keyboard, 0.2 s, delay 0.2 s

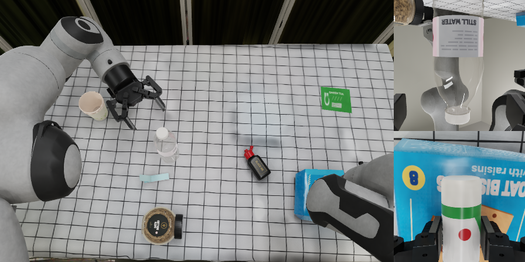R 368 794 99, 0 100 0, -100 0 2, 31. L -132 692 288, 59 14 -79, 80 0 60, 85. Camera 862, 0 94 34, 100 0 0

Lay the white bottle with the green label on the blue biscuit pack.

R> a2 x25
